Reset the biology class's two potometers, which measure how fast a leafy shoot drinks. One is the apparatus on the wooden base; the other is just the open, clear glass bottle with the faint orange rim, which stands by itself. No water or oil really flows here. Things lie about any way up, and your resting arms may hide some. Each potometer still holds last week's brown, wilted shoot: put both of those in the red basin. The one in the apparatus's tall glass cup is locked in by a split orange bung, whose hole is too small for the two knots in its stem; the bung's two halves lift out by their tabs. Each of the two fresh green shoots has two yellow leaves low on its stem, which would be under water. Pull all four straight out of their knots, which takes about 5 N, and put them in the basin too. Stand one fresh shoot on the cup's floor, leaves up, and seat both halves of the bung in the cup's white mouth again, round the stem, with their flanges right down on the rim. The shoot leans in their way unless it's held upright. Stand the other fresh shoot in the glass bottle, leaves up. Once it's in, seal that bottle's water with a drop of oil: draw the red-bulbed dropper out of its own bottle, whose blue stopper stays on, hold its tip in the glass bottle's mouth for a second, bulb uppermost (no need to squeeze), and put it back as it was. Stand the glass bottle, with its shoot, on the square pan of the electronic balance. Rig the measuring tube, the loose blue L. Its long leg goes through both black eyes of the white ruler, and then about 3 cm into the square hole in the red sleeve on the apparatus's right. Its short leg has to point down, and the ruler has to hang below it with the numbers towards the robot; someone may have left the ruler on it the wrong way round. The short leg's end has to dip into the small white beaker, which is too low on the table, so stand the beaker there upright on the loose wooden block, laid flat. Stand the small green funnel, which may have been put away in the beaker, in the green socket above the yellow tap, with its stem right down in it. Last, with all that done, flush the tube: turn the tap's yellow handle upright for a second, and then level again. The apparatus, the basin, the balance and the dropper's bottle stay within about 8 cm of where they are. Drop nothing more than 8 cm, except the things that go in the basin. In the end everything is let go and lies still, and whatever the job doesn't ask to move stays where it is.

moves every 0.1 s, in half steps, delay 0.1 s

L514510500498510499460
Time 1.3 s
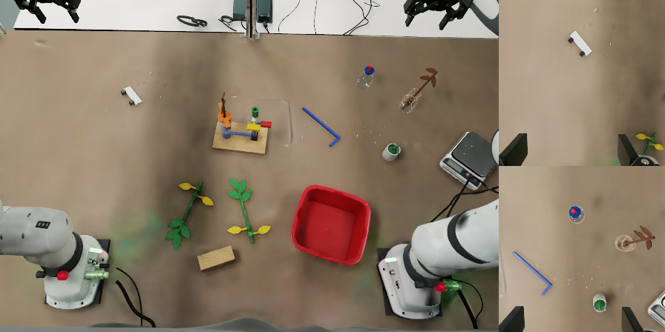C565 R618679440497600505600504493088e627623318 L376671435505600496600494497087e365619320

L527520498499522497460
L546532499498536496460
L559542497496546495460
L568546498497552493468
L569548499497554491477
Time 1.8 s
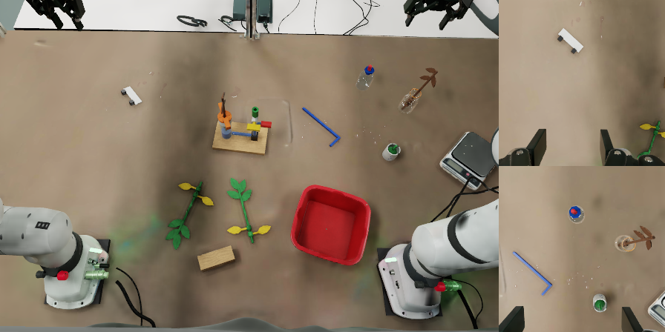C565 R618679440497600505600504493088e627623318 L382675434505600493598493481051e366620322

L569548499497554491487
L568548498498554489500
L568548498498554489500
L568548498498554489500
L568546498499554487500
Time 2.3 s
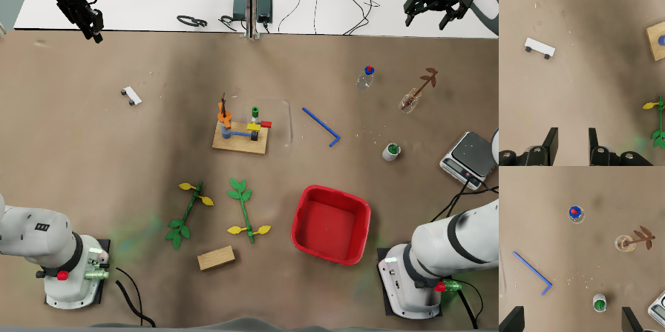C565 R618679440497600505600504493088e627623318 L394684433506599488585488449034e368621325

L569546499499554487500
L568546498499554487500
L568546498499554487500
L568546498499554487500
L570546498498554484500
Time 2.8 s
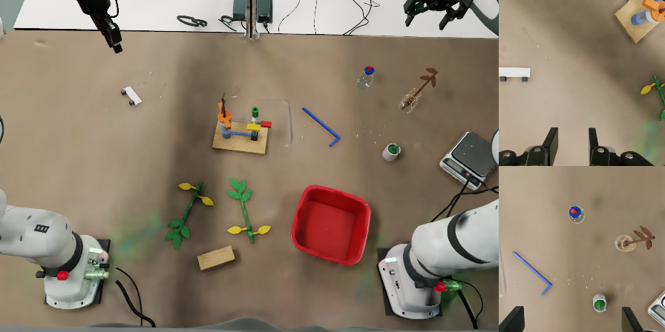C565 R618679440497600505600504493088e627623318 L406692433507598483563482424034e370622329

L570548498498552484500
L569548499498552484500
L569546499498552484500
L569546499498554484500
L569544499499554483500
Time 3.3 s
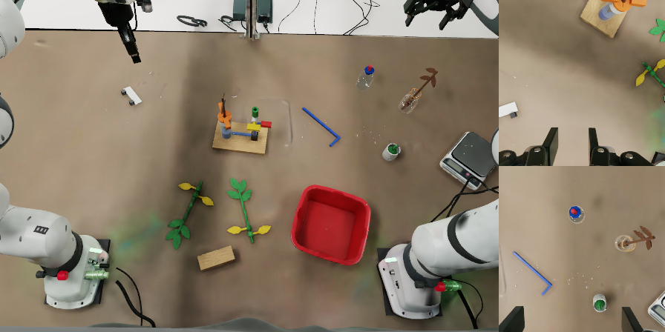C565 R618679440497600505600504493088e627623318 L418701432508597478533477408034e372624334

L570542502497552482500
L572540503497552482500
L572540506499552480500
L574540507499552480500
L574540507499552480500
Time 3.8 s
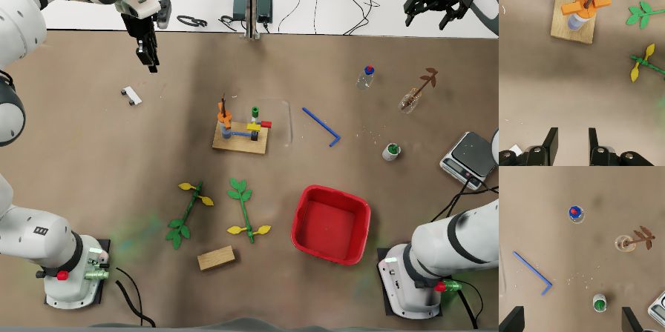C565 R618679440497600505600504493088e627623318 L430710430509596474499474404034e375628340

L574540507499552480500
L574540507497552479500
L571540508498552477500
L573540509498550477500
L573540509500550478500
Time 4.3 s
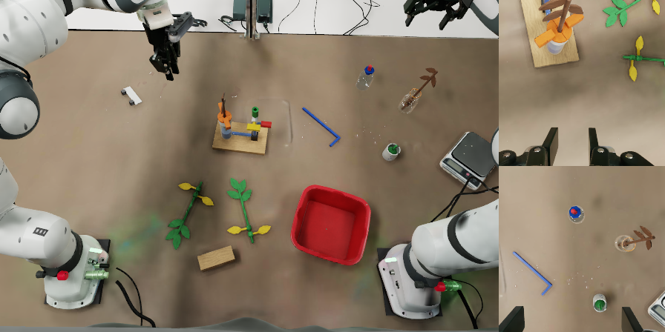C565 R618679440497600505600504493088e627623318 L442719429511594469465474410034e378632347

L573540509500550478500
L573542509500552478500
L570542509500552478500
L569544511501550477500
L568544513501550477500
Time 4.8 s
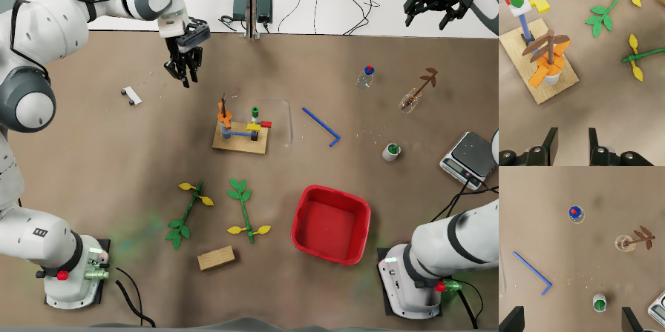C565 R618679440497600505600504493088e627623318 L455727428513592463435480427034e382639354

L568544513502550478500
L565542513502548478500
L549530512503536485500
L544526514501532487500
L536522514503530488500
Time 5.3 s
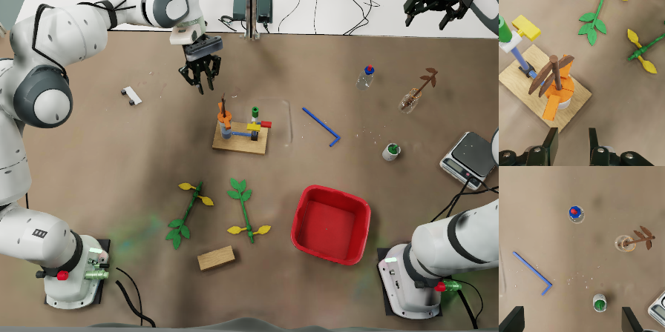C565 R618679440497600505600504493088e627623318 L466734428515590459416490447034e386647361

L533520512502528489500
L528518508501524491500
L519510507502518494500
L513508506500516496500
L511506505500516496500
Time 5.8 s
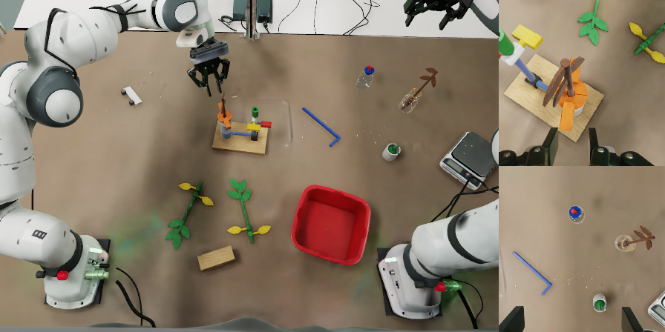C565 R618679440497600505600504493088e627623318 L472738429516589458409497459034e389653365

L512506503499516497500
L513508501499516497500
L513508501499516497500
L511506502501512498500
L503502502500510500500
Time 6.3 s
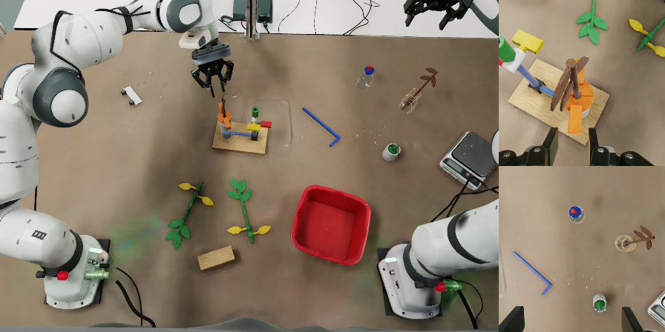C565 R618679440497600505600504493088e627623318 L474740429516589457406500465034e390655366

L498498503499506502500
L496496502501506503500
L496496502
L496498500
L496498500
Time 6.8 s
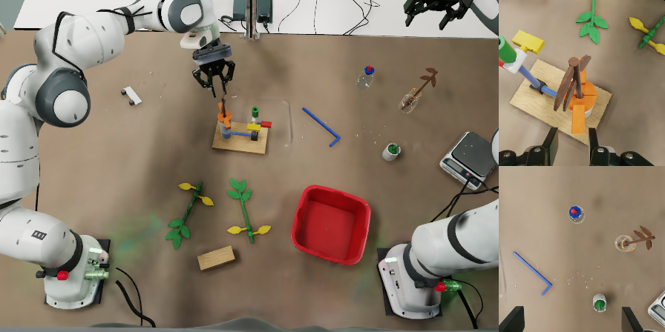C565 R618679440497600505600504493088e627623318 L475741429516589457405501467034e391657367

L496498500
L496498500
L496498500
L494498501
L497498501
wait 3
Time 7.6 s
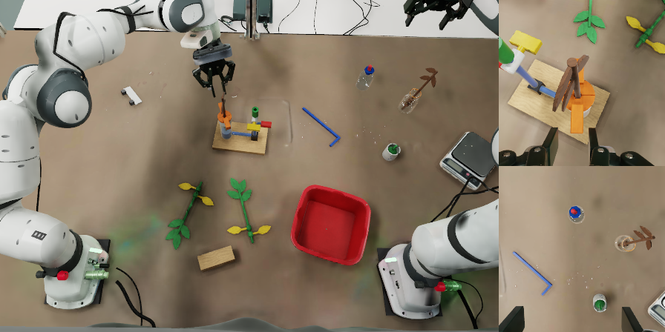C565 R618679440497600505600504493088e627623318 L475740429514589457405500469034e391657367

hold
hold
hold
hold
L501520491
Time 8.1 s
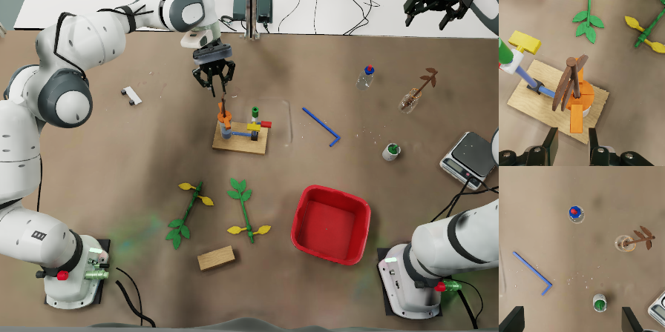C565 R618679440497600505600504493088e627623318 L475740429514589457405500469034e391658367

L504538483
L504542483501502498500
L506546483
L505542484
L505538484
L504532486
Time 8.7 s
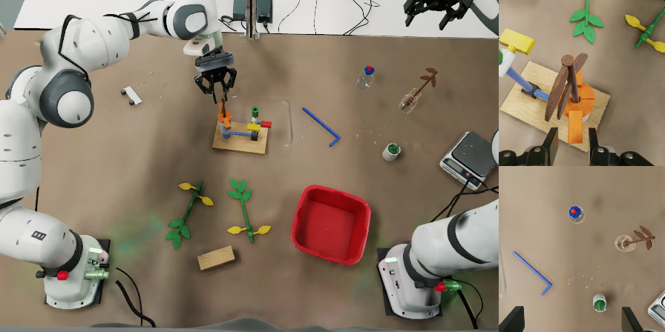C565 R618679440497600505600504493088e627623318 L476746427513588455404499471034e392658367

L502526489
L499522490
L499522490
L499522490
L499522490
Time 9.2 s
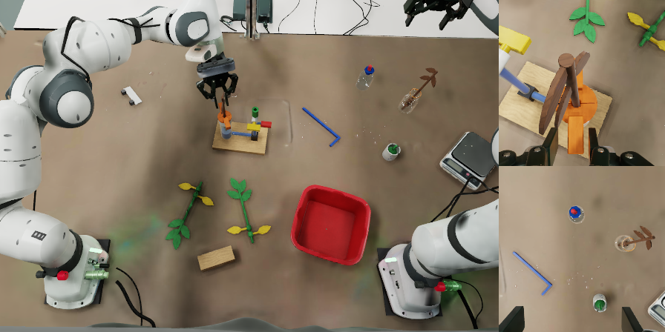C565 R618679440497600505600504493088e627623318 L477751425513588455404499471034e392658367

L498516492
L496510495
L497506498
L496504500
L496504500
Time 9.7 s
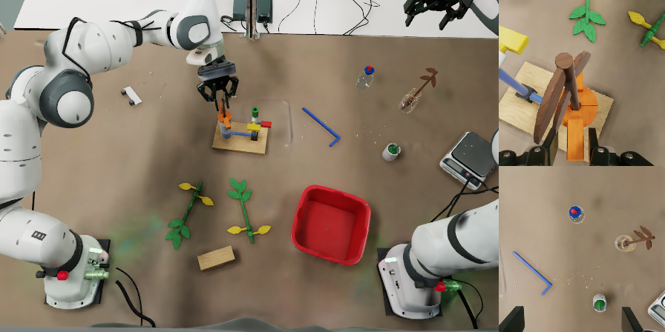C565 R618679440497600505600504493088e627623318 L477753424513588455404499471034e392658367

L497504498
L497504498
L493502496
L493500496
L493500496
L492498495
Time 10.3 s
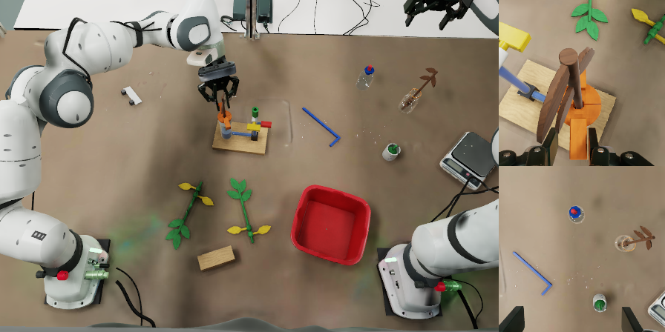C565 R618679440497600505600504493088e627623318 L478753424514589456404500471034e392658367

L492498495
L492496495
L491496496
L491496496
L492498495
L493498496
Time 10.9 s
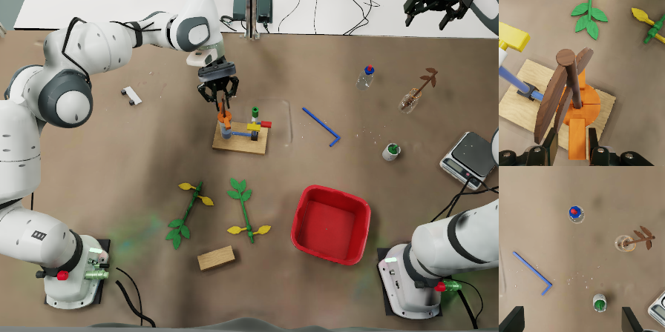C565 R618679440497600505600504493088e627623318 L477753424514589457404500471034e391658367

L493498496
L495498497
L495498497
L495498497
L495498497
L495498497
L495498497
L495498497
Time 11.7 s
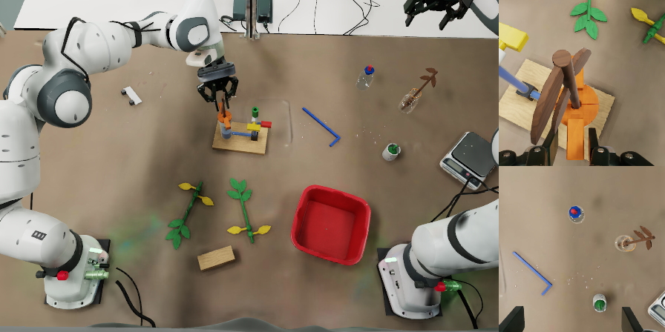C565 R618679440497600505600504493088e627623318 L477753424514589457404500470034e391657367

L498498496
hold
hold
hold
hold
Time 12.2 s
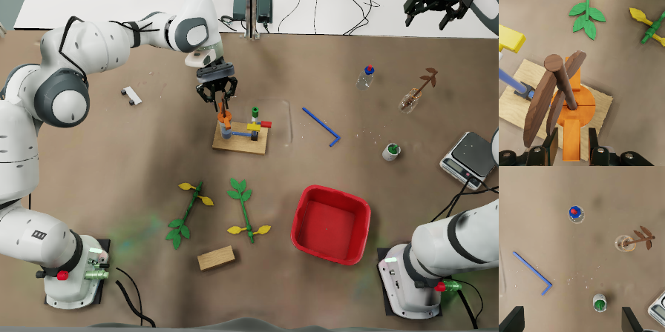C565 R618679440497600505600504493088e627623318 L476753423513589457404500470034e391656366

hold
L502500501498500499465
L502500501498500499465
L502500501498500499469
L502500501498500499478
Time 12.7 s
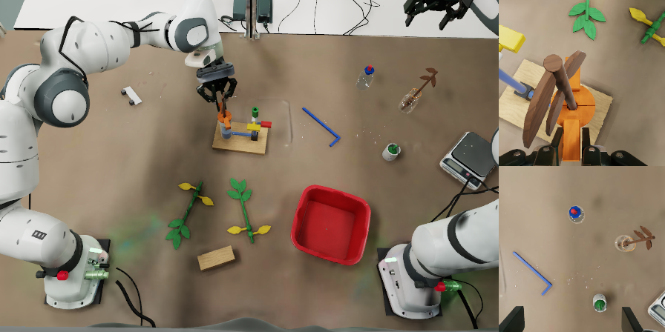C565 R618679440497600505600504493088e627623318 L476753423514589457404500471019e391656366

L502500501498500499483
L502500501498500499483
L503500499498500499483
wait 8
L502492501
L502484501
L502476501
L502468501
L498464511
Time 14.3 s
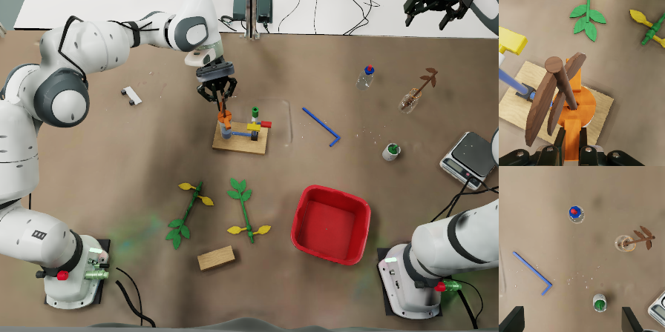C565 R618679440497600505600504493088e627623318 L476752423514589457404501471016e390656366

L495462518
L484462528500494500490
L476466537498488499490
L467474529499482497490
L464482515498478496490
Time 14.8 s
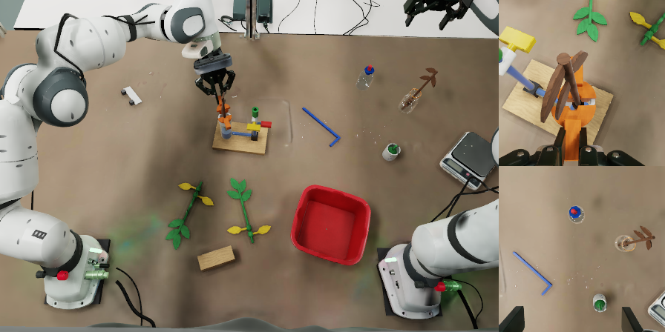C565 R618679440497600505600504493088e627623318 L476747427516589457405502469016e390656367

L467488500498474496490
L469494489499472497490
L464498482499468497490
L460500477499466497490
L452502474498464496490
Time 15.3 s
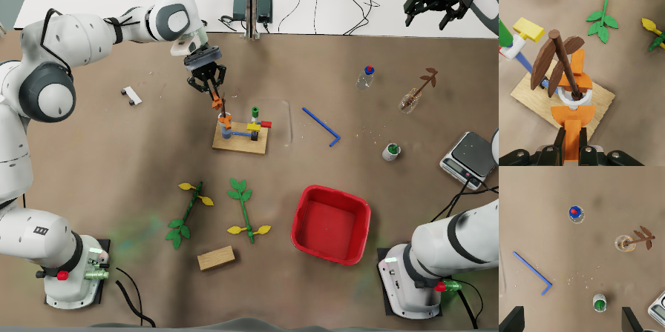C565 R618679440497600505600504493088e627623318 L471746430528586457411507455016e383652366

L448506474498462496490
L445510472496458495490
L441516469496456495490
L437526469493452493490
L431534467491450492490
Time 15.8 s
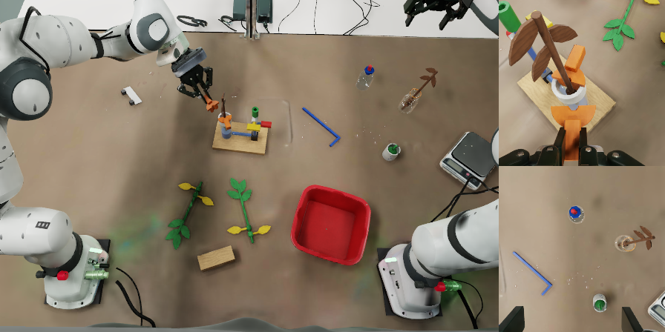C565 R618679440497600505600504493088e627623318 L464749428544581461424510436016e374644361

L429544466489450488490
L426552467489450488490
L426560467487452487490
L429566466485454486490
L448548474491468492490
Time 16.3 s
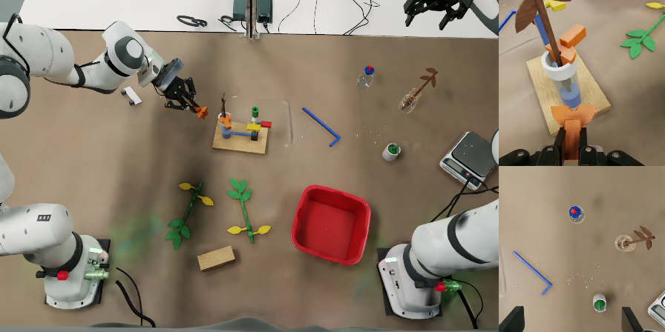C565 R618679440497600505600504493088e627623318 L453758424564571470449509414016e366640358

L453550477491470492490
L459556483488470490490
L468552487489474491490
L468562487489474491490
L472564492489476491490
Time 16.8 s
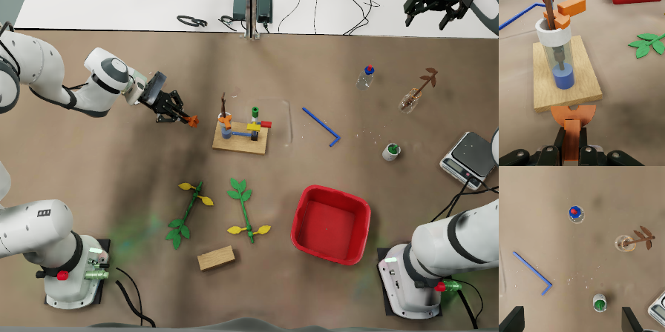C565 R618679440497600505600504493088e627623318 L444768421574563477467505406016e359641359

L477562492491480492490
L483548494493484493490
L489542498496490495490
L497536501498494499490
L501532503
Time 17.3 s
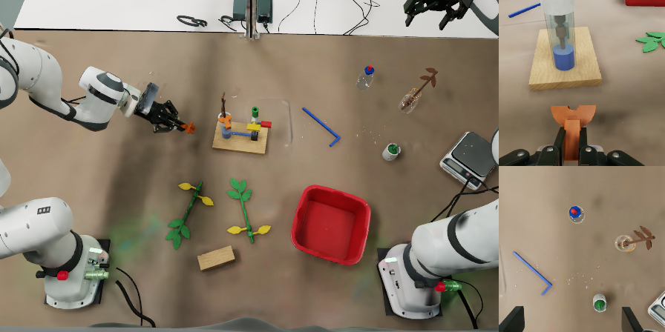C565 R618679440497600505600504493088e627623318 L439778419580557481477500403016e354647364

L501528506
L502526508
L501522510502496501490
L501522510
L501522510
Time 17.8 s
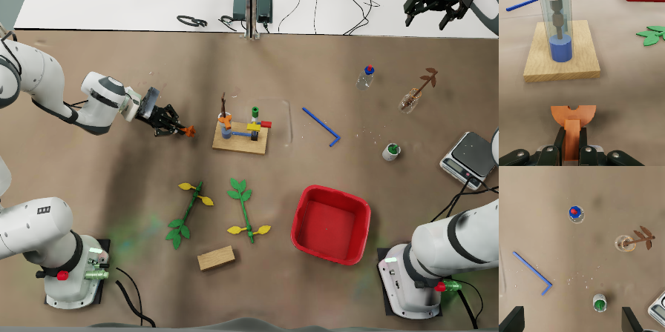C565 R618679440497600505600504493088e627623318 L439782418580557481478500403016e353649366

L501522510
L500518512
L500512512
L500510512
L500508512
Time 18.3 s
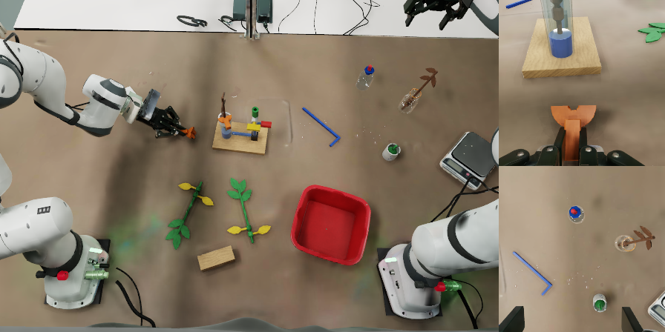C565 R618679440497600505600504493088e627623318 L440785418580557482478500402016e352651367

L499506509
L499506509
L499506509
L499506509
L499506509
L500506507
L501506506
L501504503
hold
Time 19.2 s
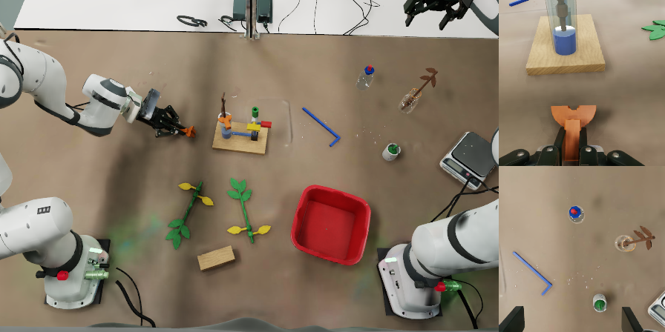C565 R618679440497600505600504493088e627623318 L439785419580557483479500402016e352652368

hold
hold
L503502499500500500518
L503502499500500500518
L503502499500500500517
L501502498500500500509
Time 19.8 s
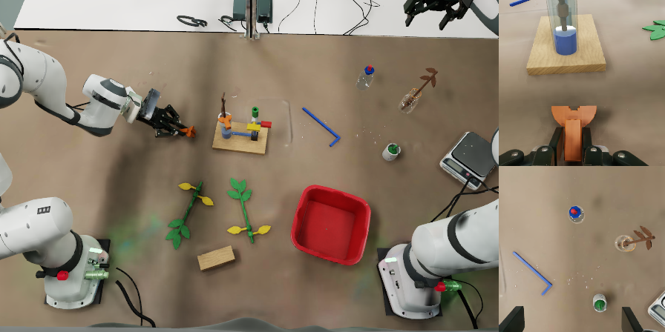C565 R618679440497600505600504493088e627623318 L439785419580557483479500402028e352652368

hold
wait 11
L486474503
L472446506
L464414496497494505500
L461384480492488509500
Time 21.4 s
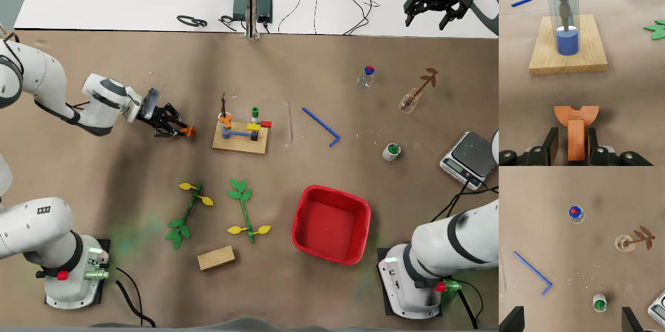C565 R618679440497600505600504493088e627623318 L439784421580558484480502402033e353650366

L472378447484478518500
L486380418479470525500
L497392398476466530500
L498404392476462534500
L493414396476458537500
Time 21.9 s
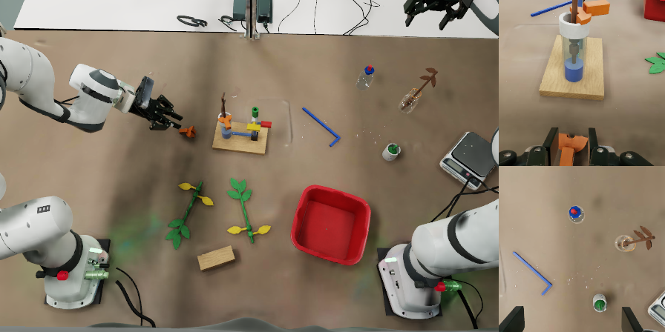C565 R618679440497600505600504493088e627623318 L439765416578562491495492400033e359634350

L493422403478456538500
L492426412479454536500
L494430417480454535500
L495436426483452534500
L498440432484450532500
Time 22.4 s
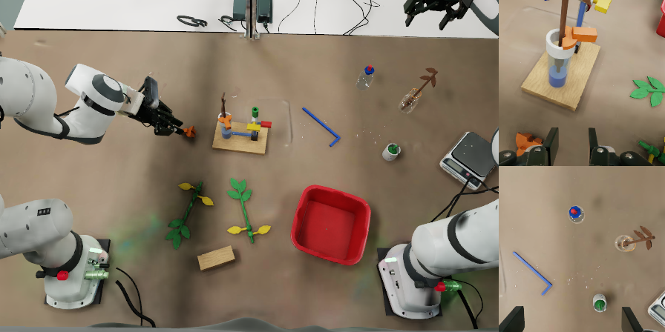C565 R618679440497600505600504493088e627623318 L444751402567574500522480404033e372621322

L501446439487448532500
L504452446488446530500
L505458451489446528500
L506464457489446528500
L507470464492446528500
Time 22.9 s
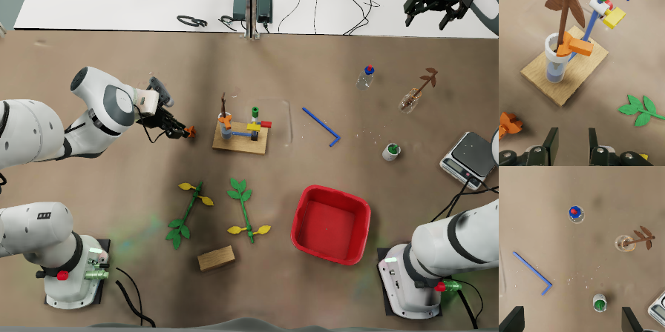C565 R618679440497600505600504493088e627623318 L449742394556583509549476416033e381619297

L507476471492446528500
L510482478494444527500
L512484484495444526500
L519488496499442523500
L523490505500442522500
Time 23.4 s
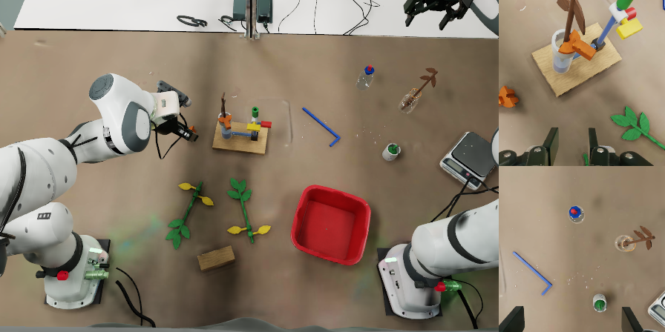C565 R618679440497600505600504493088e627623318 L457736387539590519577480439033e387624279

L525496513500442522500
L527500517503442521500
L531504522503442521500
L531510525503442521500
L533516531504440519500
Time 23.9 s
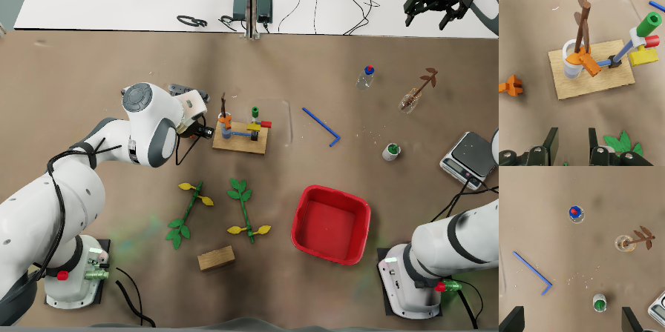C565 R618679440497600505600504493088e627623318 L465734387525592530592486464033e397631270

L534520536506440520500
L535526542509440520500
L535528546509440520500
L521526542510454518500
L515526543510458518500
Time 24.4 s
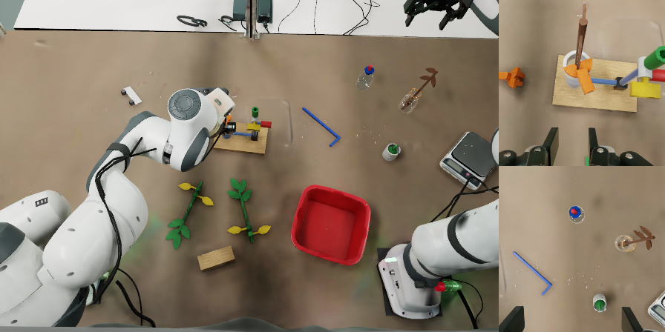C565 R618679440497600505600504493088e627623318 L477736390509592537600492498033e413644266

L512526541509462515500
L511524538507464514500
L510522537507468514500
L501518532506476513500
L498518529504478512500
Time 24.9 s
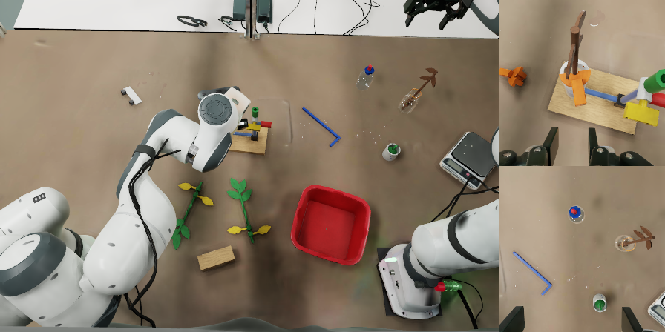C565 R618679440497600505600504493088e627623318 L482738394499591542599495515033e422654266

L497518527504478512500
L497518527502478511500
L500518526505478510500
L499518528505478510500
L495516526503480509500
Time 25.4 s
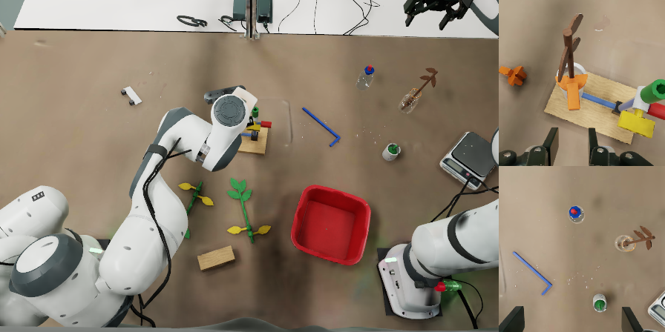C565 R618679440497600505600504493088e627623318 L485739396494590543597496523033e426659267

L490514522502484511500
L487512520501488510500
L484512518501490510500
L484512518502490508500
L482512517500490507500
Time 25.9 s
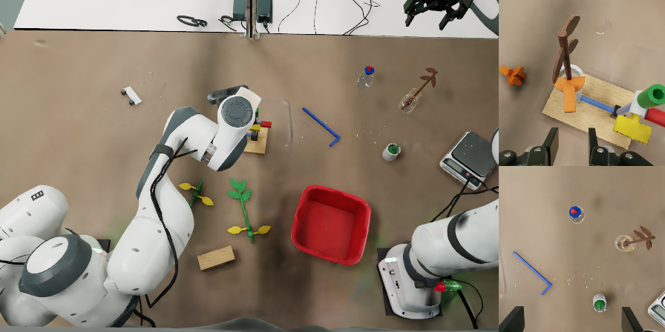C565 R618679440497600505600504493088e627623318 L487740397492589544597496526033e428662268

L483512515500490507500
L483512515500490507500
L483512515500490507500
L483512515500490507500
L483512515500490507500
L486510515500492507500
L492506512501496506500
L498502506
hold
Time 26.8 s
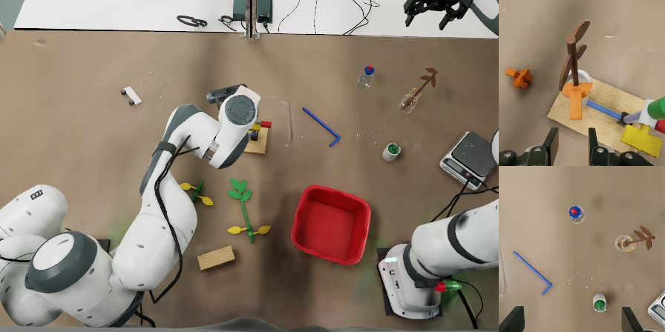C565 R618679440497600505600504493088e627623318 L484741399487589544596499529033e430663269

hold
hold
hold
hold
hold
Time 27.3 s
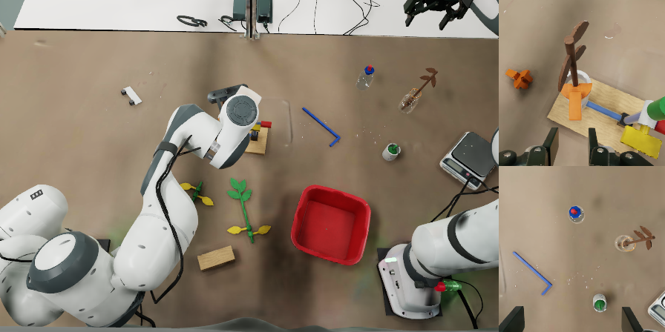C565 R618679440497600505600504493088e627623318 L484742399487589544596500530033e430663270

L493514519499498502500
L489526536
L490528538
L491532540
L498532532
L503530528
L505526525
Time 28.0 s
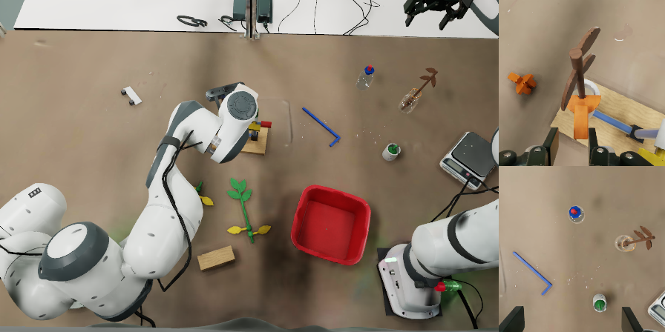C565 R618679440497600505600504493088e627623318 L481747404483589542594503533033e433665274

L509520523502504497500
L511518519503504495500
L511516519503504495500
L510516518503506495500
L510516518502506494500
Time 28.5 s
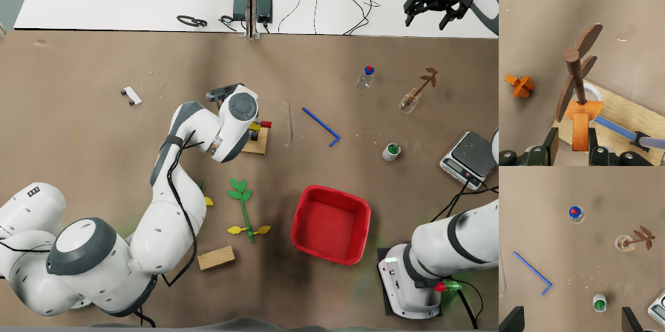C565 R618679440497600505600504493088e627623318 L480751406482589542594504533033e435667276

L511514516502506494500
L512508515502506494500
L514504511502506494500
L513500509503506495500
L513500509503506495500
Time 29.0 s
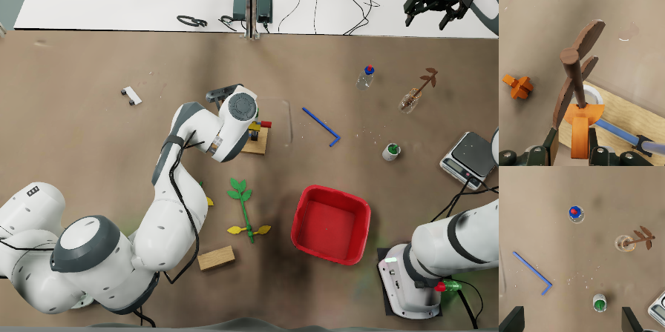C565 R618679440497600505600504493088e627623318 L480753407482589542594504534033e435667277

L513500509503506495500
L512500508502506494500
L512500508502506494500
L512500508502506494500
L512500508502506494500
L512500508502506494500
L507500507502506497500
L503500507
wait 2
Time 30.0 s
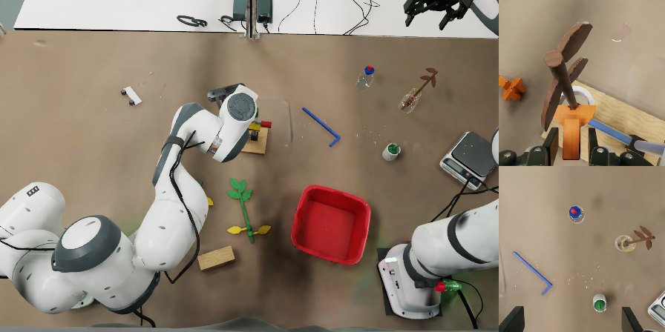C565 R618679440497600505600504493088e627623318 L482753408484589543595501532033e436668278

hold
hold
L498500499501502498466
L497500498500500500466
L497502498500500500469
L495500497500500500479
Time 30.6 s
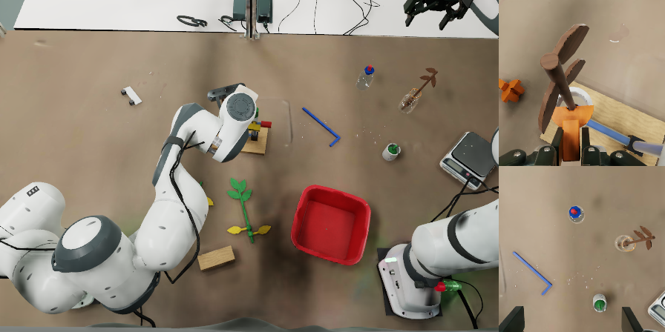C565 R618679440497600505600504493088e627623318 L482753409485589543595501531020e436668278

L497500498500500500483
L497500498500500500483
L497500498500500500483
L497500498
L497500498
L497500498
L497500498
L497500498
L497500498
L498500496
L499500494
L499500494
L499500494
L499500494
L499500494
L499500494
L500500496
L500500496
